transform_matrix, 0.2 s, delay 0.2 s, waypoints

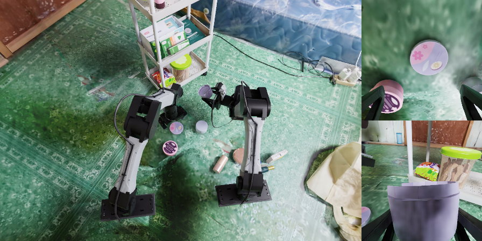R 515 -175 154, 56 82 -12, 83 -56 6, 66. L 399 18 93, -3 -4 -100, 48 -88 2, 97. Camera -114 14 1070, 47 -3 -88, -11 -99 -2
right matrix: 0.015 0.828 0.561 0.515 0.137 -0.557 0.819 -0.175 0.990 0.065 -0.122 0.154; gripper: 0.066
left matrix: 0.877 0.480 -0.034 0.399 0.479 -0.877 -0.042 0.018 -0.050 0.020 -0.999 0.093; gripper: 0.097

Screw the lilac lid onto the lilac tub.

right matrix: -0.031 0.829 0.558 0.526 0.126 -0.551 0.825 -0.173 0.992 0.096 -0.087 0.166; gripper: 0.025
left matrix: 0.895 0.446 -0.021 0.404 0.447 -0.895 0.013 0.017 -0.013 -0.021 -1.000 0.068; gripper: 0.098
